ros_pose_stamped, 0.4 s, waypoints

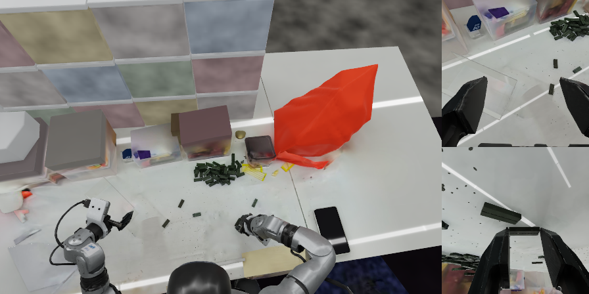R 263 -101 13, 27 37 -89, -80 59 0, 32. L 291 280 177, 71 -33 -62, -36 -93 8, 80. Camera 57 -29 1046, 45 -2 -90, -5 -100 -1
right_pose: {position: {x: 0.2634, y: -0.1006, z: 0.0126}, orientation: {x: -0.438, y: 0.868, z: 0.107, w: 0.209}}
right_gripper: {position: 0.0317}
left_pose: {position: {x: 0.2905, y: 0.2799, z: 0.1772}, orientation: {x: 0.888, y: -0.150, z: 0.418, w: 0.116}}
left_gripper: {position: 0.0798}

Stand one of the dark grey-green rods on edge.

right_pose: {position: {x: 0.2617, y: -0.0965, z: 0.0509}, orientation: {x: -0.355, y: 0.909, z: 0.149, w: 0.160}}
right_gripper: {position: 0.0165}
